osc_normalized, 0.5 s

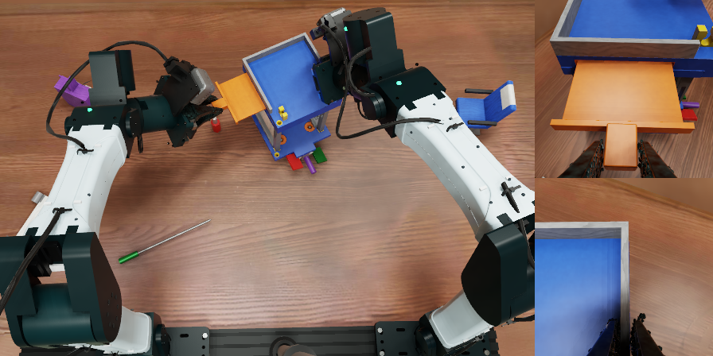R 459 -66 215, 65 30 -70, 42 -91 0, 5. L 394 127 199, 37 -79 -49, -91 -42 -1, 18. Camera 18 46 899, 33 -1 -95, -3 -100 0

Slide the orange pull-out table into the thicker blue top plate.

[0.000, 0.006, 0.000, 0.001, 0.014, 0.002, 0.94, 0.042, -0.083, 0.003, 0.013, 0.008, -0.019, 0.66]
